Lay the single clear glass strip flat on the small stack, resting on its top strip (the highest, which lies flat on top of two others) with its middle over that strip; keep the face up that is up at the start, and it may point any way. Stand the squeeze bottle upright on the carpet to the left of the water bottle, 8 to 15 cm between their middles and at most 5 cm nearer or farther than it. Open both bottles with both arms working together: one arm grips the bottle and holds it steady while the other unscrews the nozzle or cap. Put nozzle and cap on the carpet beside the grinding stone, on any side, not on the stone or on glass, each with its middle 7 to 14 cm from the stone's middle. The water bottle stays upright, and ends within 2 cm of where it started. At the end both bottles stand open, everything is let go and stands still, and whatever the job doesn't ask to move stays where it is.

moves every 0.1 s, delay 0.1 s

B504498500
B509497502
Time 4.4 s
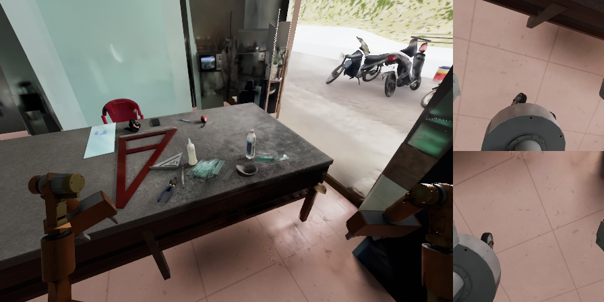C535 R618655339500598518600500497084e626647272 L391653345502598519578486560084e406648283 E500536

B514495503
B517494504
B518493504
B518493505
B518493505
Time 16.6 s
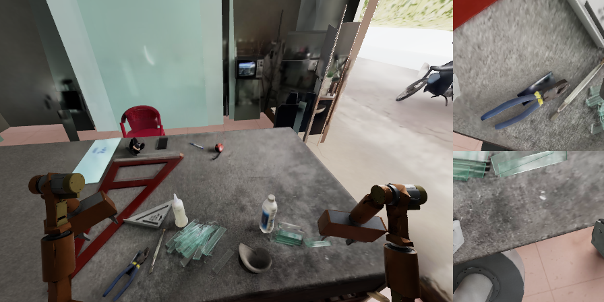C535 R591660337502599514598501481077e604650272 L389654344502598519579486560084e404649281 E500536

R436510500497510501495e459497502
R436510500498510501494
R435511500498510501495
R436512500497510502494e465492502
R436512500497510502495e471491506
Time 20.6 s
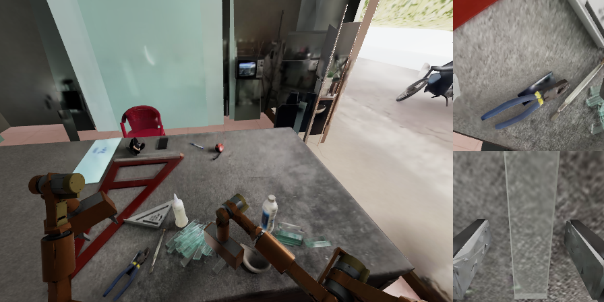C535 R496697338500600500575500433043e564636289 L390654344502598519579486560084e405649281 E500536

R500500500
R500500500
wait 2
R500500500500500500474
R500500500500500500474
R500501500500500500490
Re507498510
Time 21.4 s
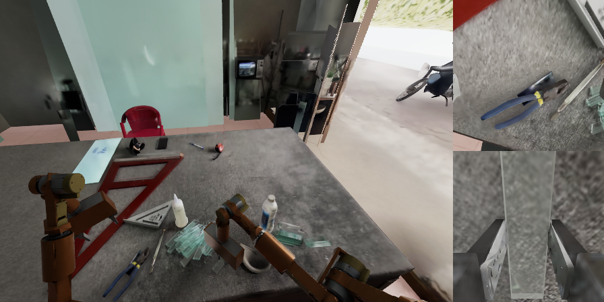C535 R496697338500600500575500433022e564636290 L390654344502598519579486560084e405649281 E500536

R500489500e508497514
R501477501
R500475501500500500506
R499477501
R500487500
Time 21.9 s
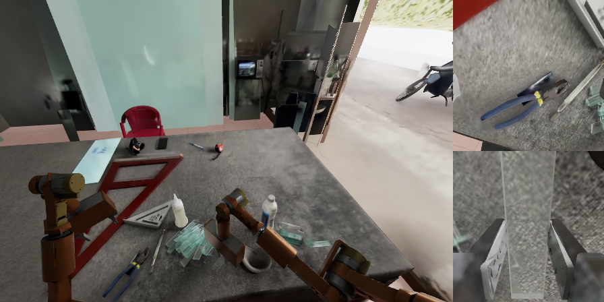C535 R497690337500600499574499433022e566635293 L390654344502598519579486560084e405649281 E500536

R500497500e503498505
Re503499505
hold
hold
hold
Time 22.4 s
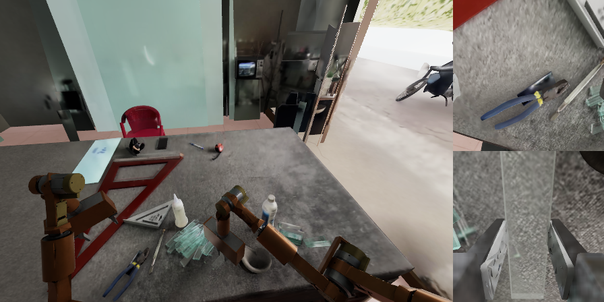C535 R496687337500600499574500433022e567634295 L390654344502598519579486560084e405649280 E500536

R509499500500503500500 L512502502503503500500
R517498500500506500500 L524503504507506500500
R528496500500510500500 L541506506511510500500
R536496499500513500500 L552508507514512501500e499510454
R544495499500515500500e535513497 L560510507515514501500e491510448
R548495499500517500500e538513496 L560512506515515501500
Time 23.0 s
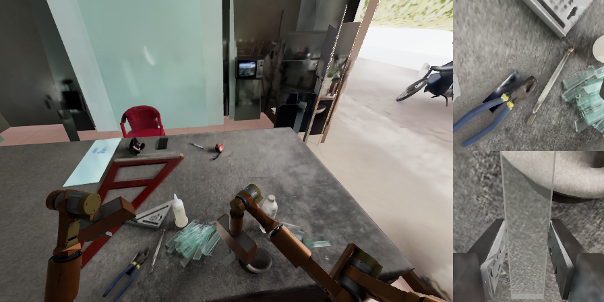C535 R509685337500600500562500422022e576639293 L409656348506593537587477544084e408651266 E500536

R550495499500517500500 L562511506516514500500
R550494498500517500500 L563511506516514500500e484502457
R550494499500517499500 L563511506516515501500e471502467
R550495499500518500500 L560512505516515502500
R550495499500517500500 L561511505516515501500
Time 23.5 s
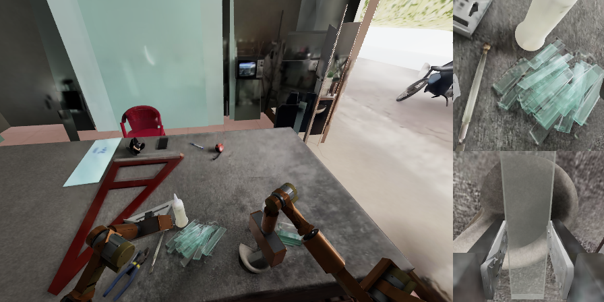C535 R535682337500600500534500406022e593645288 L442660352519577561594469510084e402653246 E500536

R551495499500516500500 L562510505517515501500e474499494
R549494505500517500500 L562510505517514501500e469500507
R548495509500519500500 L560511505517515502500
R543495520501519500500e512500497 L562509505517515501500
R538497528500519500500e506497504 L562509504516515501500e494500521
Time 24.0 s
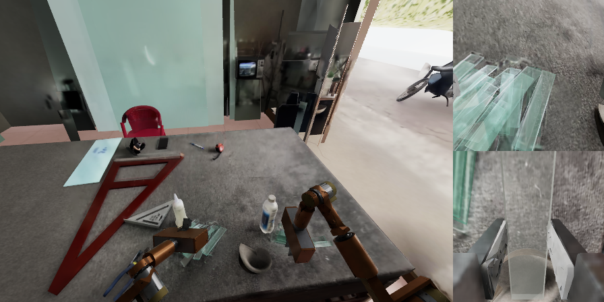C535 R561679339499600500501500400022e606647283 L476665355537556574592472474084e394653244 E500536

R526498537500517500500 L563509504517515501500e495500529
R517499544500515500500 L562508506518515502500
R511502541500512500500 L563508505517515501500
R508506534500510500500 L563508505517514501500
R505511520500506500500 L559507504516513501500e525497523
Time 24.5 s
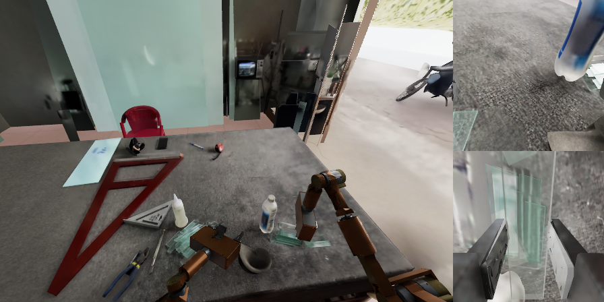C535 R572680358500600500474500404022e607644290 L509670356558532575581486444084e398653253 E500536

R502514508 L557506503515513501500e524496528
R500509502 L542504504512510502500
R500502500 L530503502508507501500
L515500502504504500500e499496523
L504499501e495498514
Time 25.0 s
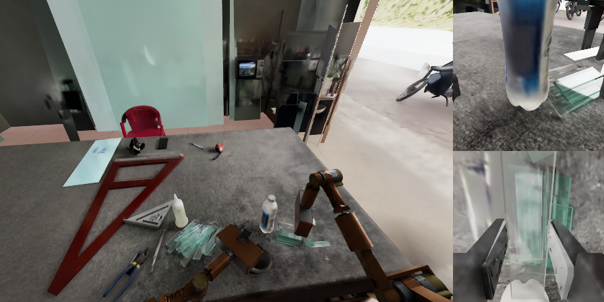C535 R573683362500600500470500405022e606643292 L531673357570518569570498429084e408651263 E500536

hold
hold
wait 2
R497510501
R495521501
R496523499
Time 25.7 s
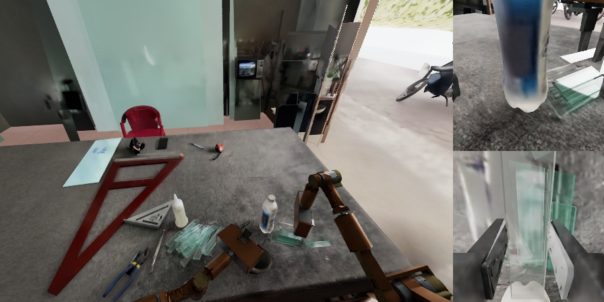C535 R573686363500600500470500405022e606643291 L531673357570518569570499428084e407651266 E500536

R497520500
R498515500
R500510500
R500505500
hold
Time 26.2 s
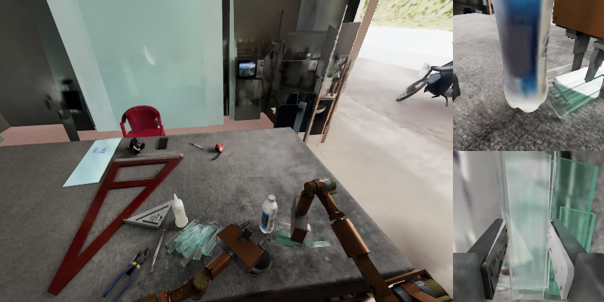C535 R571693363500600500470500405022e605644289 L531673357570518569570499428084e407651266 E500536

hold
hold
R500500500500500500515
R500500500500500500515
R500501499500500500505
hold
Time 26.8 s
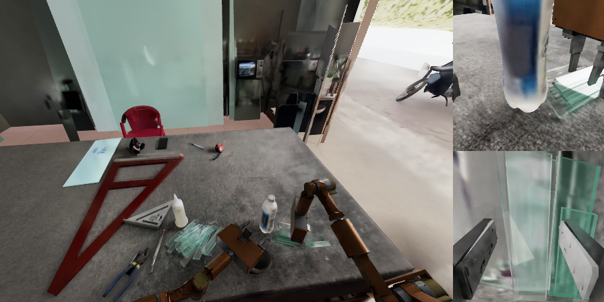C535 R571694363500600500470500405037e605644289 L531673357570518569570499428084e407651266 E500536

hold
hold
R500488500501500500500
R500477500502500500500
R500462501504500500500 L506502508
R500450501504500501500 L512504516e504491535
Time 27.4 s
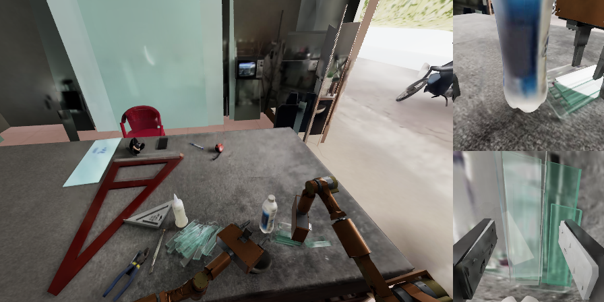C535 R571688362500600502470502405037e605644290 L532673358571518569570499428084e408650268 E500536

R500443501505500501504 L518503523e509487545
R500440501505500501500 L520504527
R499439502505500501500 L522503525502500501494
R498438502506500501500e486486523 L523502522501500501494
R491440505506500501505e479483525 L519501519e519482531
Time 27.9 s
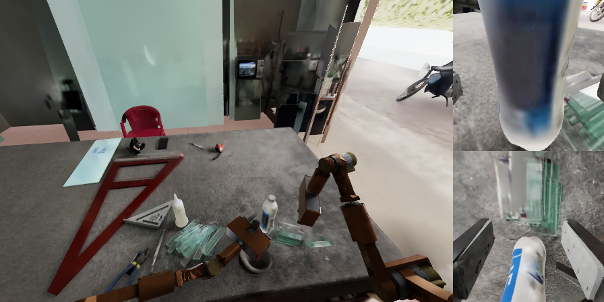C535 R572657362498599510470510405040e604639299 L541677369570518569570500429080e415644284 E500536

R483443507506500502505 L516501516e516482530
R467457513503500501505 L509500510501500500467
R453471518 L503499503501500500467
R449486518 L500499500501500500486
R451495518499499500500 L499500500500500500492
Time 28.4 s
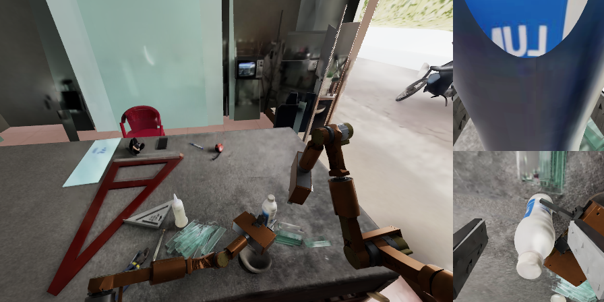C535 R556635369497599516470514406048e590628312 L547677375570518569570500429054e421638293 E500536

R467504511496499499500e471487505 L500500500500500500493e498496508
R483509505495500499500e482493502 L500500500500500500493e498495510
R493507502497500500500
R498502501
hold
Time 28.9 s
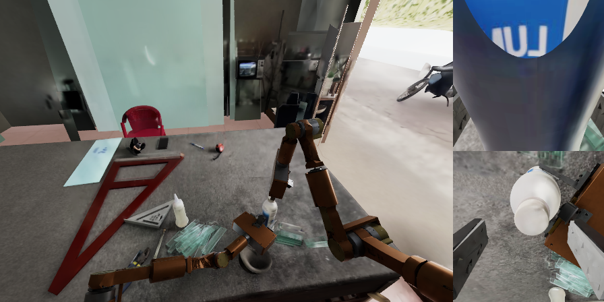C535 R544638373498599510470509405048e580623314 L547677374570518569570500429054e421638295 E500536

hold
hold
hold
hold
hold
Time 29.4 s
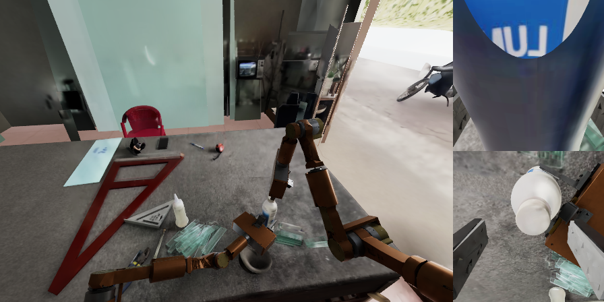C535 R544638373498599510470509405048e579623314 L547677374570518569570501429054e421637295 E500536

R499506500497500499500
R498512500494500499500
R498516500493500499495
R498518500494500499495
R499516500496500499495
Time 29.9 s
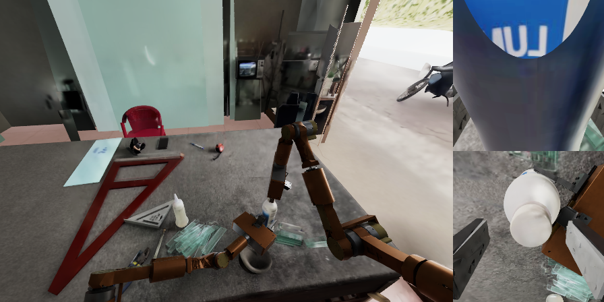C535 R544644373500600502470501405044e579623315 L547677374570518569570501429054e421637295 E500536

R500514500
R500508499499500500478
R500502499499500500478
R499500500500500500492
R500500500500500500494
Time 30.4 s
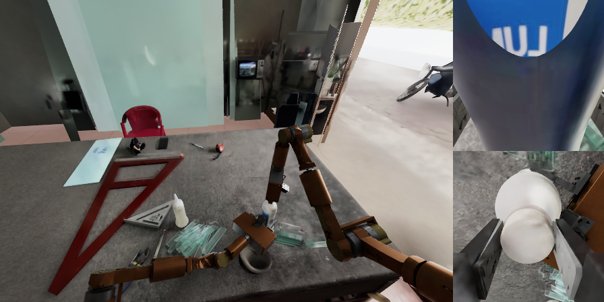C535 R543647373500600500470500404027e579623315 L547677374570518569570500429054e421637295 E500536

R500500500500500500494
R500500500500500500494
R500500500500500500504
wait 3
R500500500500484500500
R500499500500469500500
R500498500500457500500
R500498500500449500500
R501499500500447500500
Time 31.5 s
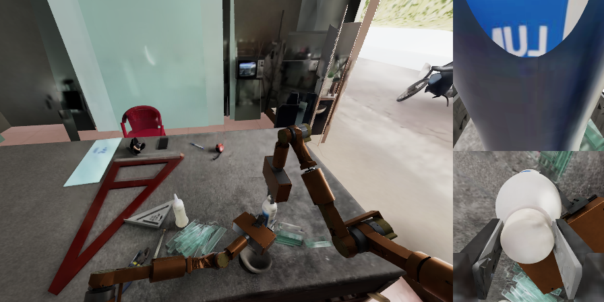C535 R543647372500600500522500402027e584622317 L547677374570518569570500429054e421637295 E500536

R501498501500446500500e513494509
R501498501500446500500e510494508
R500498500500446500500
R500498500500447499500
R500498500500447500500
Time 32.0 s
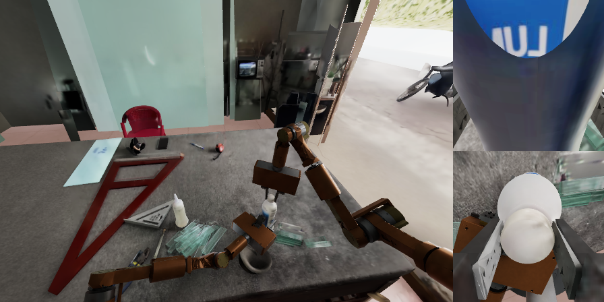C535 R543646372500600500595500469027e592619322 L547677374570518569570500429054e421637295 E500536

R501492501500471500500e502495504
R501487501500494500500e491498500
R500487500
R499487500
R499492500
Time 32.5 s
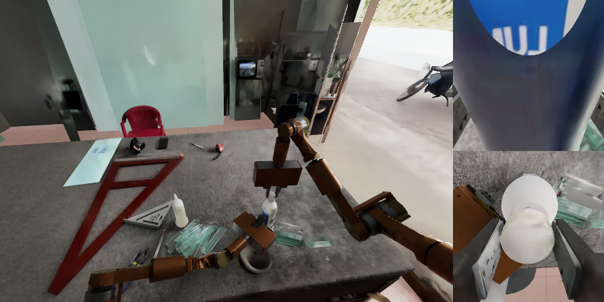C535 R543641373500600500600500505027e593616325 L547677374570518569570500429054e421637295 E500536

R500497500
hold
hold
R502501492 L500500500500500500531
R504501485 L500500500500500500531
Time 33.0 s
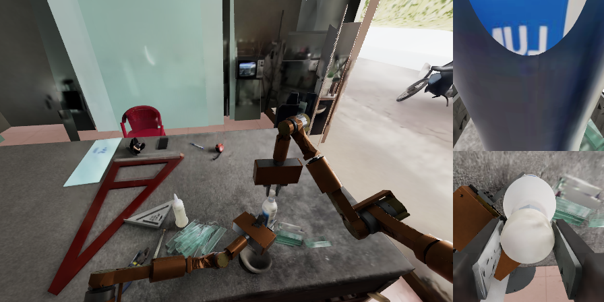C535 R543639372500600500600500505027e593616325 L547677374570518569570500429062e421637295 E500536

R507503477 L500500500500500500515
R510505471
R512512465e504527474 L491497491500498499500e488504498
R512517462e504531469 L482495482500496499500e479511489
R510527464 L467496472499493500500
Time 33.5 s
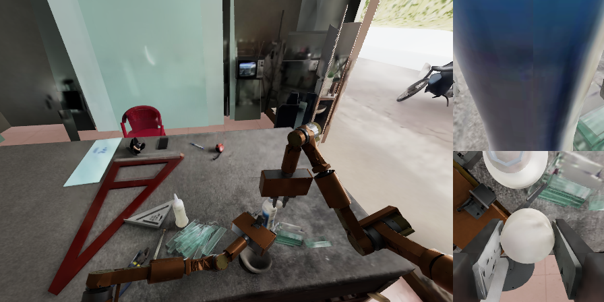C535 R548642358500600501600500505027e596625317 L545675372569517570571500430084e417639294 E500536

R510533468 L456494464499490500500
R509539475 L444498469498489500500
R507542481 L438500477499489499500e454513471
R505544485 L432503489499488500500e453507481
R504545488 L432504497499489500500
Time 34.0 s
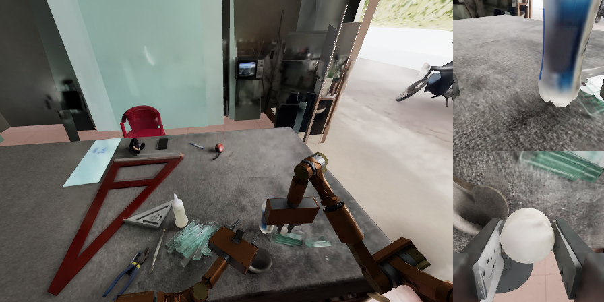C535 R551661345500600500600500505027e602638301 L518672359555517582583500444084e397648277 E500536

R504545489 L432504501500490500500
R504545489 L432505501500490500500
R504543490e507514471 L431505502499489500500
R503541491e505512473 L432504501499489501500
R501534494 L432504501500489500500
